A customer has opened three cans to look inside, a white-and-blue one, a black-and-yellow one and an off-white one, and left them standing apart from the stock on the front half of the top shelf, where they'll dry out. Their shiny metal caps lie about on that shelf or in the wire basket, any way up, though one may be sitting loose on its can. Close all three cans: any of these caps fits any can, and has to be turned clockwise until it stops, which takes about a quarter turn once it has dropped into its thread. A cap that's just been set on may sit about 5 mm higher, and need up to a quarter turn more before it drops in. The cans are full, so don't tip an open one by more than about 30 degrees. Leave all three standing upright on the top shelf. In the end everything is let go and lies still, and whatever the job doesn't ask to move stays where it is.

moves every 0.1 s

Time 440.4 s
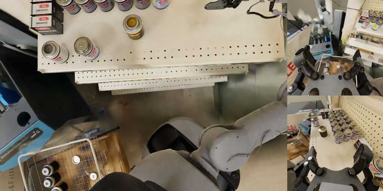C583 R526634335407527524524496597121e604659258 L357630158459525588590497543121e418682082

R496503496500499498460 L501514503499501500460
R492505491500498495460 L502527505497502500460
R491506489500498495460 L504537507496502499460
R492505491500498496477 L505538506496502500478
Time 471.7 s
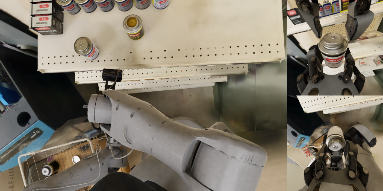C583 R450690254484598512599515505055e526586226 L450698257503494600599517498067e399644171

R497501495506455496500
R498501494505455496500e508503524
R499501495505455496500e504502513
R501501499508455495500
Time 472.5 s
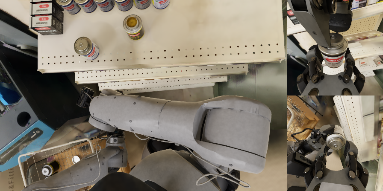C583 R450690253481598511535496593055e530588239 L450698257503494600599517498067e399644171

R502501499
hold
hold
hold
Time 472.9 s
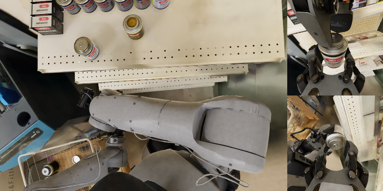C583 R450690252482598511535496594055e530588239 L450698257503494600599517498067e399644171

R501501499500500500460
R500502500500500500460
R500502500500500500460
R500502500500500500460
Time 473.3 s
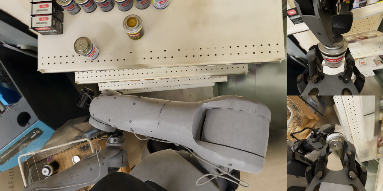C583 R450690252482598511535496594043e530588239 L450698257503494600599517499067e399644171

R500501500500500500460
R500501500500500500460
R500503501497516501490
R500504501494531503490
R500503501493536503490
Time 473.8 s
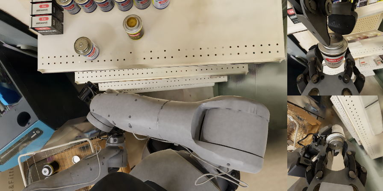C583 R450690252482598511555501583043e529588239 L449698257502494600599517499067e399644171

R501502500492535503490 L501498500
R501501500492533504490 L501498500
R501501500493531503490 L501498500
R502500500494529502490 L501498500
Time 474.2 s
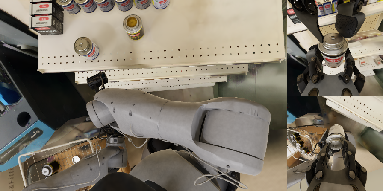C583 R449690253482598509587512547043e529588238 L449699257502494600599517499067e399644171

R500500500500500500490
R500500500500500500490
R500500499498507501490
R501500500499504500490
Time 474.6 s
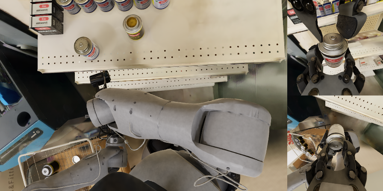C583 R449690253482598509592513537042e529587237 L449698257502494600599517499067e399644171

hold
hold
R500500499500500500526
R500500499500500500526
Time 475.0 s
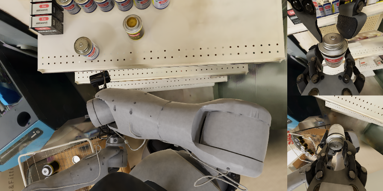C583 R449690253482598509592513538053e529587237 L450697257503493600599517498067e399644171

R500501500500500500523
R500500500500500500506 L498505499
L498505499
L498504500
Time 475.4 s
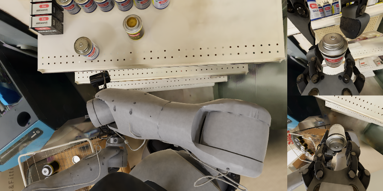C583 R449690253482598509592513538067e530587237 L450697257503493600599517498067e399644171

L499503500
R502487499
R505473498500499501500
R503463500502494506500
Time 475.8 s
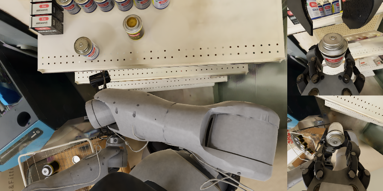C583 R451684252482598509591513540067e534586236 L450698257503494600599517498067e399643171

R502461502504489509500e534494483
R502470502504486511500e533496487 L492493503499499499490e503484501
R502479506506486511500 L485485506499499498490e503474497
R503484504505486510500 L481473509500500498490
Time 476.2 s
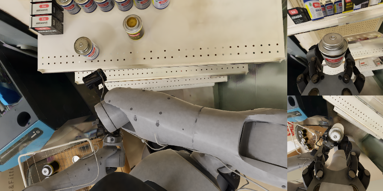C583 R451673253466593511578522558067e546585234 L446695258502495600599514499067e400638171

R503484503505486510500 L477472510499499497490
R502489502502492506500 L484480507
R502491502502492506500 L485479507500499498490
R501489503503489508500 L483475508499500497490
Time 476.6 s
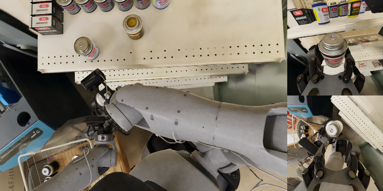C583 R452669254455589509566526571067e555587236 L439687261501498600600510500067e400629166

R502490502502492507500 L482473508501499498490
R501489502503491507500 L482473509501499498490
R501488502504488508500 L480472510500499497490
R502489502502491507500 L482473509
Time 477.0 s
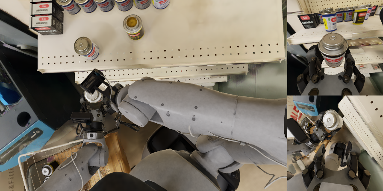C583 R452665255445583506552529581067e562589239 L432678264499498600600506501067e400620159

R502489502502492507500 L482474510501498499490
R502488502504489508500 L480473512500498498490
R502490502503491507500 L481473512
R502490502502491507500 L481475513501498499490
